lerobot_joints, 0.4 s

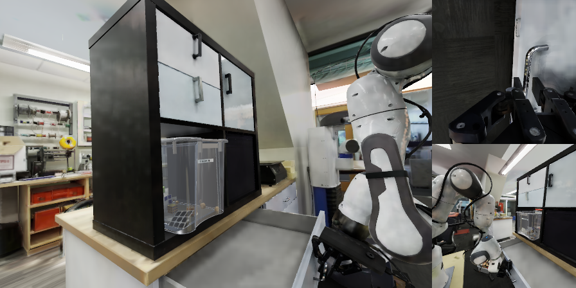R joints -19 32 1 -156 1 214 74, 437 -139 -109, 41 -13 -90, 91 -3 42, 21. Camera 376 518 284, 57 -82 4, -82 -57 -6
{"j1.pos": -19.0, "j2.pos": 32.1, "j3.pos": 1.3, "j4.pos": -155.9, "j5.pos": 0.7, "j6.pos": 213.8, "j7.pos": 73.8, "grip.pos": 24}

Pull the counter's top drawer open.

{"j1.pos": -18.7, "j2.pos": 31.5, "j3.pos": 1.0, "j4.pos": -156.0, "j5.pos": 1.0, "j6.pos": 213.4, "j7.pos": 73.6, "grip.pos": 23}
